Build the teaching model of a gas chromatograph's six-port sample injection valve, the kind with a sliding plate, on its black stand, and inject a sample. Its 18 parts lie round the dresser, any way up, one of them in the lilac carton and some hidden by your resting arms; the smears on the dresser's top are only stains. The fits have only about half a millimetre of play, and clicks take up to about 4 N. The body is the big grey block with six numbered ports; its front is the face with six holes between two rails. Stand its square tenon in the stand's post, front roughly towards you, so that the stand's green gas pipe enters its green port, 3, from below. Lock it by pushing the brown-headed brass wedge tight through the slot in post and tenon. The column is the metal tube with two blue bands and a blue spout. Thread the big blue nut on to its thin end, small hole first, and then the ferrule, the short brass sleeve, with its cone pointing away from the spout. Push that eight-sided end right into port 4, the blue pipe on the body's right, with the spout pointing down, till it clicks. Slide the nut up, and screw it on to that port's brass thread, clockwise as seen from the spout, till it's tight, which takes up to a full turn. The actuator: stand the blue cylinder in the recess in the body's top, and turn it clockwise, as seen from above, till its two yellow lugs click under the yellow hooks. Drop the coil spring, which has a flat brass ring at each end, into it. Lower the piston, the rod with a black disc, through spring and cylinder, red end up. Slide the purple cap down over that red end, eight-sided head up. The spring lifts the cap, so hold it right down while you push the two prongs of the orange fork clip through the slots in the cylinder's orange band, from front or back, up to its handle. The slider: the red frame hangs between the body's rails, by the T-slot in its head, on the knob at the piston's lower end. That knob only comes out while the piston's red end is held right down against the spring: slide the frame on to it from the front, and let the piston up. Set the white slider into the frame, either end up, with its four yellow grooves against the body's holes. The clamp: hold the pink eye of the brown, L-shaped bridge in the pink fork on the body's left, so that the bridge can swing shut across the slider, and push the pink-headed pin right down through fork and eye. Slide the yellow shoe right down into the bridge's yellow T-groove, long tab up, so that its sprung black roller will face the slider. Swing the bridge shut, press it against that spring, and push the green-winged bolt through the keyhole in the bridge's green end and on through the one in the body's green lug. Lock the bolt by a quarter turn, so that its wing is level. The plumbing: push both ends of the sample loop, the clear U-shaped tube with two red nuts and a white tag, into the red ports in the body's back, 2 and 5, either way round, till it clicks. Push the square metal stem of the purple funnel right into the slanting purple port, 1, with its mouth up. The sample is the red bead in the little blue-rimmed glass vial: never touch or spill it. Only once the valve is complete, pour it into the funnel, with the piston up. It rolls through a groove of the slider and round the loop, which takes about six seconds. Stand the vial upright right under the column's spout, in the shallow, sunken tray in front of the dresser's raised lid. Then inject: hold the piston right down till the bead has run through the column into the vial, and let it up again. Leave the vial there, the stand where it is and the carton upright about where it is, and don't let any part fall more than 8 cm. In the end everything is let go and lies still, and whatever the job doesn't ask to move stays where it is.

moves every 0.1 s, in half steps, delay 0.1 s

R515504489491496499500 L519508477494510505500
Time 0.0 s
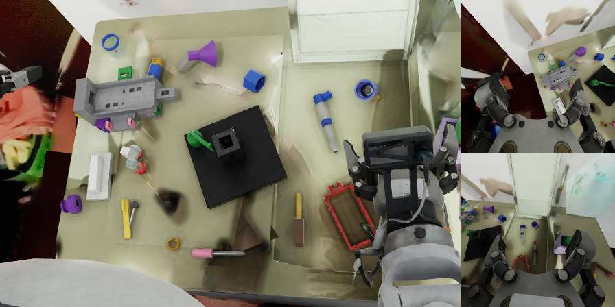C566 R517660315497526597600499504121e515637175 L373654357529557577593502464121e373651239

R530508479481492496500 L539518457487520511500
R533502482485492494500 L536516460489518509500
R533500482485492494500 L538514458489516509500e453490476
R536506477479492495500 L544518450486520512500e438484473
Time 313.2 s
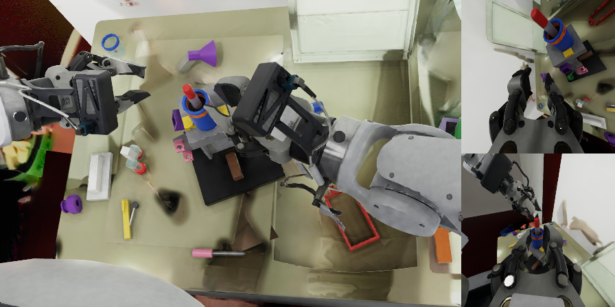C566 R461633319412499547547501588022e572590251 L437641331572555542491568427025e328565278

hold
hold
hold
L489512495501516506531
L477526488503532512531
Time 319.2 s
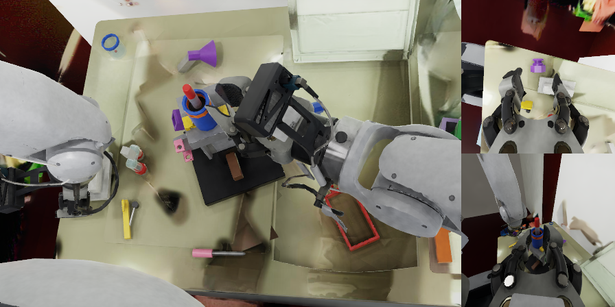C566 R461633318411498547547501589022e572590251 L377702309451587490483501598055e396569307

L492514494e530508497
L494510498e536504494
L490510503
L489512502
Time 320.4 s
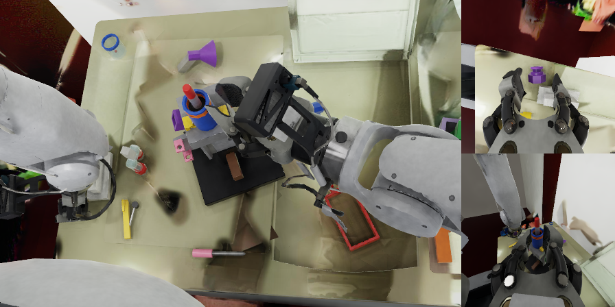C566 R461633318411498547547501589022e572590251 L374708308452587492483500599055e402574306

L501502498500500500460
L501500498500500500460
L500500500500500500467
L500500500500500500467
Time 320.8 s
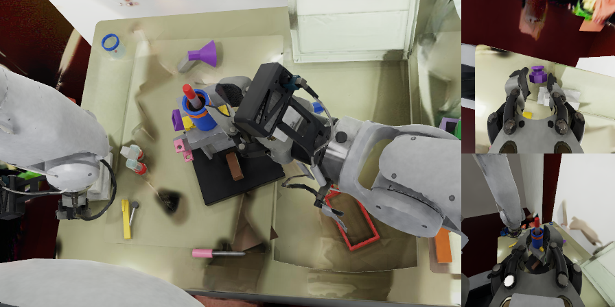C566 R461633318411498547547501589022e572590251 L374708308452587491483500599034e402573306

L500500500500500500467
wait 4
R501508498504502495500 L506470499500500497490
R503514500507504493500 L510442500502500494490
R502518497507504490500 L515426503503500492490
R502512497505502494500 L510454503
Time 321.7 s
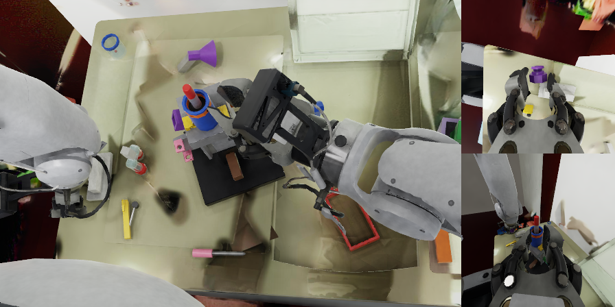C566 R462634318412500548548496588022e572591250 L375701308454588492483500599034e401566305

R502510497505502494500 L524462505503498490490
R503514500506504492500 L540454499502496480490
R502518497507504490500 L548442505506496475490
R501512498505502494500 L529462504503498485490e504452478
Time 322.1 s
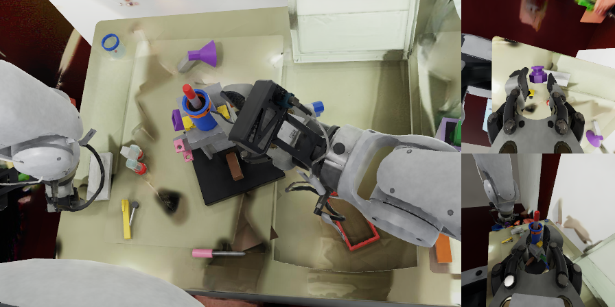C566 R462637318413502550550489586022e573591250 L381692308463593493481500598034e399555302

R502512497505502494500 L530462502503498485490e508454476
R502516497507504493500 L538452503504498481490
R502520497507504490500 L545440506505496476490
R500514497504502495500 L529462504503498485490
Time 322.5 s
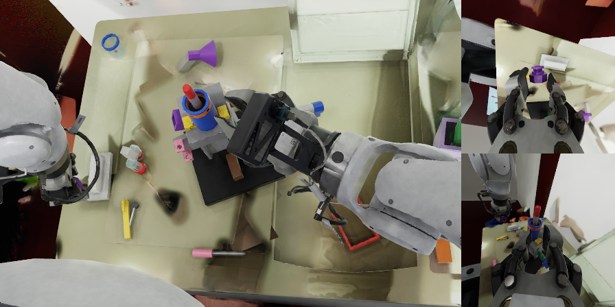C566 R463639318415504552551482584022e573591250 L388683309476597495479500598034e397544298

R500510497504502495500 L529464504505498484490
R502514497507504490500 L542454500505498479490
R504518495508504489500 L548440505505498476490e482444457
R501512496504502495500 L530462502503498485490e497466470
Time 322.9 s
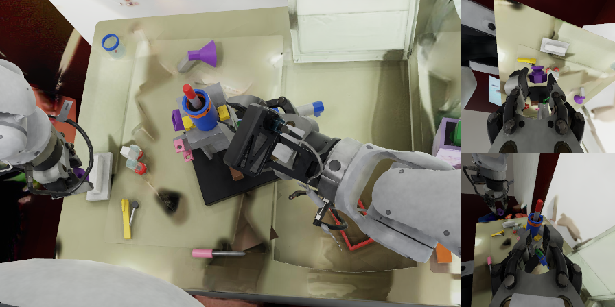C566 R463642317416507554551475582022e572591250 L396674309490599497478501598034e392535292

R500510497502502497500 L525462506505498486490
R501508498504502495500 L539452501505498479490
R500510497504502495500 L547442507506496475490
R500506500 L530464502503498485490
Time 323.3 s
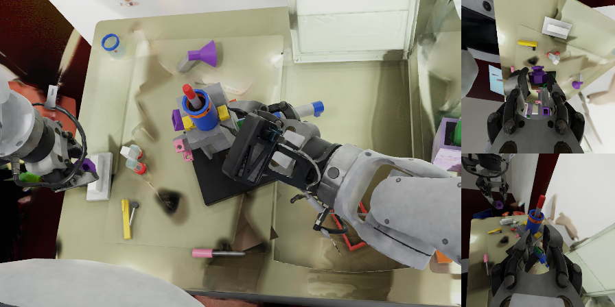C566 R464643317418508556552471580022e572592250 L403665310503600500476501597034e388527285

R498506499 L529464504503498485490
L542452500504498478490
L548440505506496475490e473468456
L530462502503498485490e491480471
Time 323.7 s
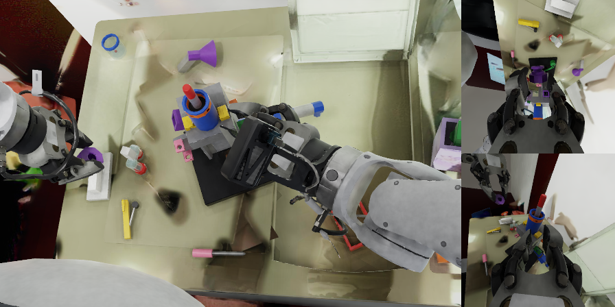C566 R463644317418508556552470580022e572592251 L411656311517599503475502597034e382522279

L528464503505498486490
L539452501505496479490
L549440504506496475490
L530462502503498485490
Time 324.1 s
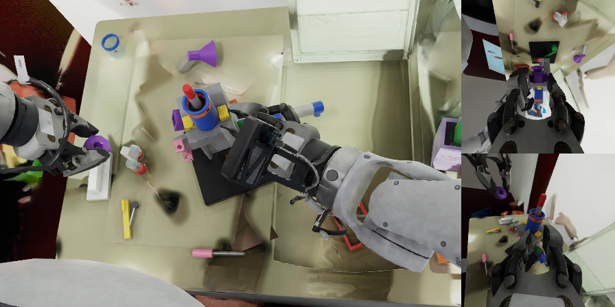C566 R463644317418508556552470580022e572592251 L418647311530595506472502596034e378518273

L530464502503500485490
L543454502504498478490
L550444506506498475490
L551448508507498473490
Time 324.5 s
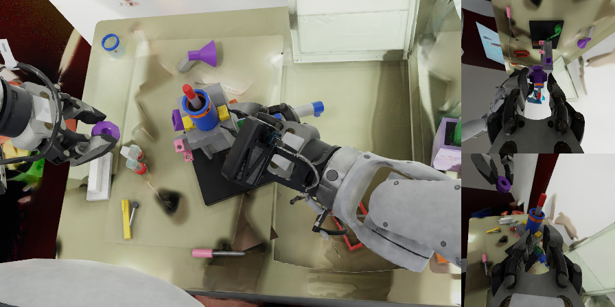C566 R463644317418508556552470580022e572592251 L425638312542590510471503596034e373517268

L555448510508498471490
L545458506506498477490
L549464511510500475490
L558464515514500471490
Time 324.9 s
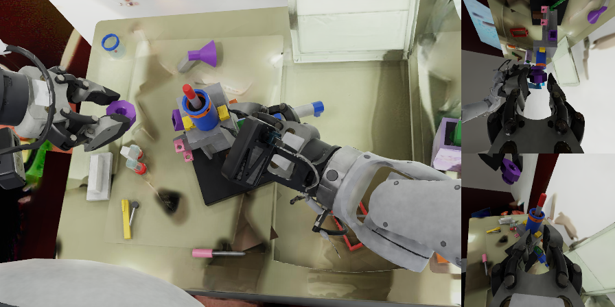C566 R463644317418508556552470580022e572592251 L436629315558580515471503596034e367517265

L543476509508500479490
L539486508507502483490
L541488515510502480490
L538490515508502481490
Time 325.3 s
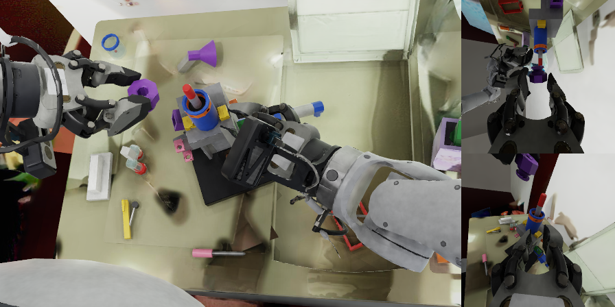C566 R463644317418508556552470580022e572592251 L445624318570568521471500596034e365519268

L526494512507500487490
L521500508505500489490
L520506507504502491490
L518508506503502492490
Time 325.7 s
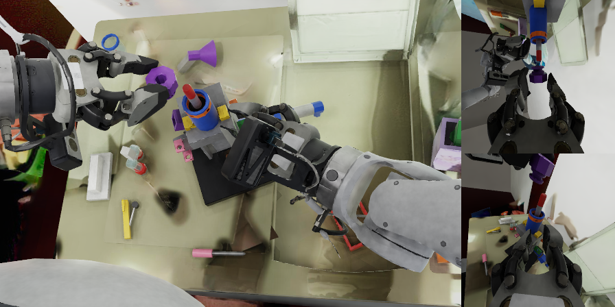C566 R463644317418508556552470580022e572592251 L451623320576560524471498596034e364522273

L515506506505500494490
L514506505504500495490
L514506505502500494490
L514504505503500492490
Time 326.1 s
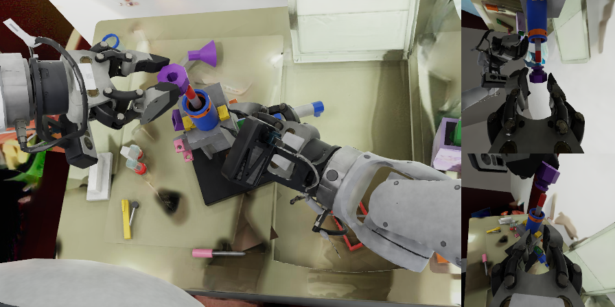C566 R463644317418508556552470580022e572592251 L454624321579556526471497596034e365524277

L510504503
L504502501e516498505
Le516494499
hold
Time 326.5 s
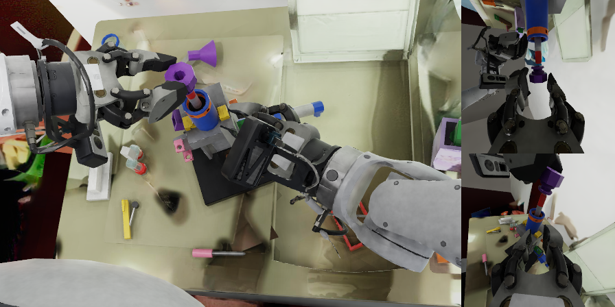C566 R463644317418508556552470580022e572592251 L455625322580553526471496596034e367526279

hold
hold
L500502503504500498490
L499504502505500496490
L498510499
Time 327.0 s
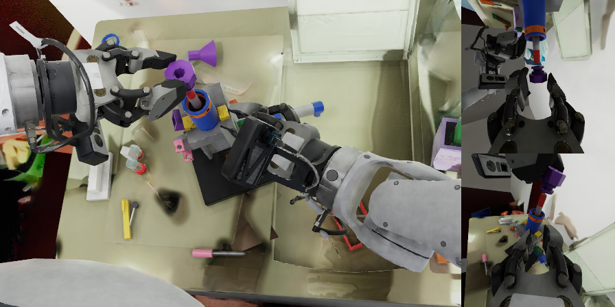C566 R463644317418508556552470580022e572592251 L455625322581552527471495596034e367525280

L500512497
L500512497e521498505
L500514497e525498506
L498510499
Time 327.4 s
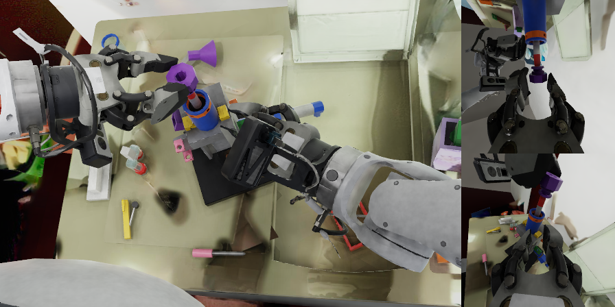C566 R463644317418508556552470580022e572592251 L455626322581551527471495596034e369526281

L499504502
hold
hold
hold
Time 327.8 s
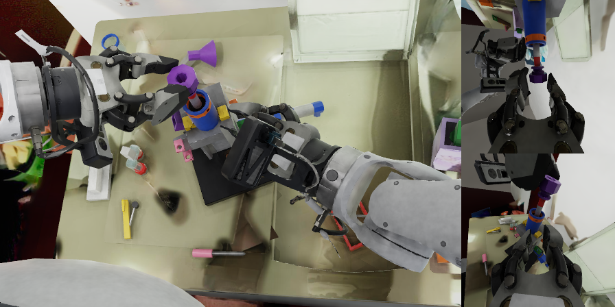C566 R463644317418508556552470580022e572592251 L455627322581552527471494596034e371526282

hold
L498512499
L498520499
L498524499
L500522500
L500522500e527506514
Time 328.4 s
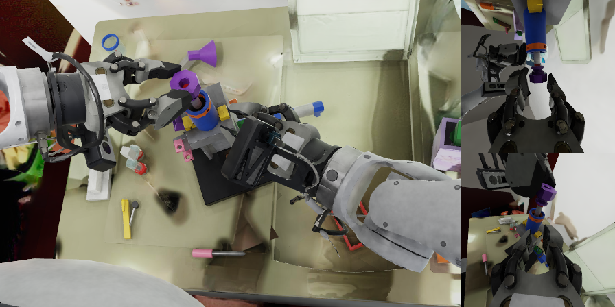C566 R463644317418508556552470580022e572592251 L455631322581552527471495596034e372528284

L500522500e532506513
L498524499
L498520499
L498514499
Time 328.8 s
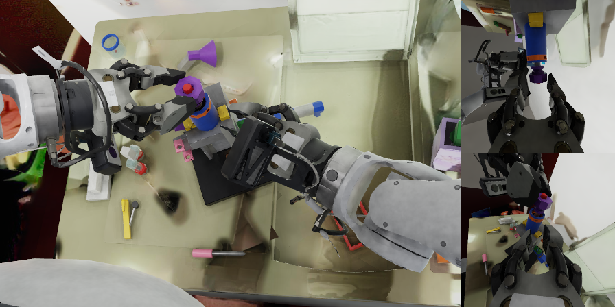C566 R463644317418508556552470580022e572592251 L455635322581552527471495596034e376530287

L500514500
L500514500e524504508
L500516500e529504508
L498510499
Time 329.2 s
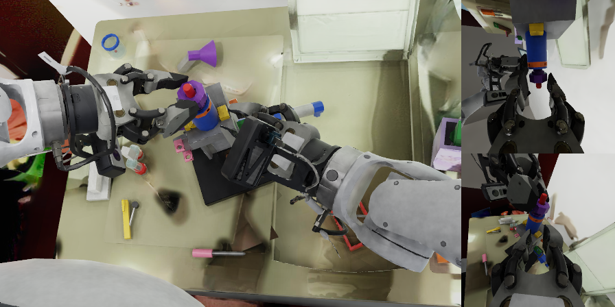C566 R463644317418508556552470580022e572592251 L455638322581551527471495596034e378531289

L498504499
hold
hold
L500500500502500501514
L500500500502500501512
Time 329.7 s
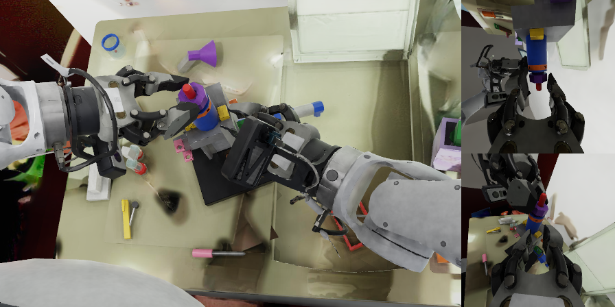C566 R463644317418508556552470580022e572592251 L455639322581552527471494596034e380531289

L501500498500500500510
hold
hold
hold
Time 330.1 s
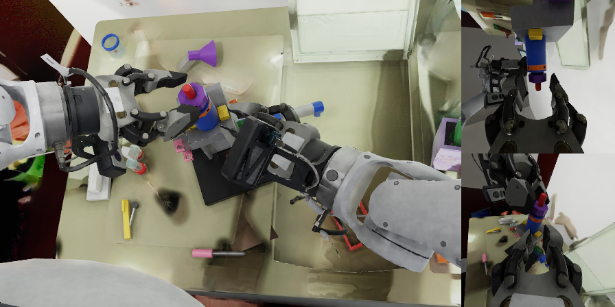C566 R463644317418508556552470580022e572592251 L455639322581552528471494596044e380531289

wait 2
L500500500
L471482492
L442464481
L457472491e490468466
L484488501e508486486
hold
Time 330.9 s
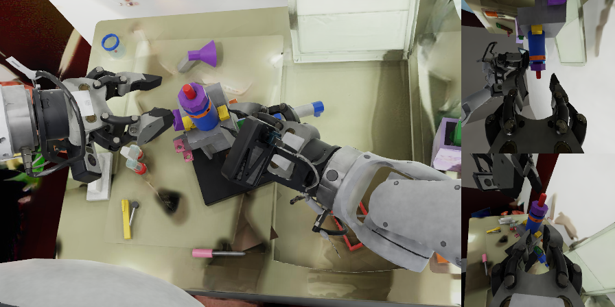C566 R463644317418508556552470580022e572592251 L448634320581551528471494596044e377527284

hold
hold
hold
R525514489494506495522
R550528479487514493522
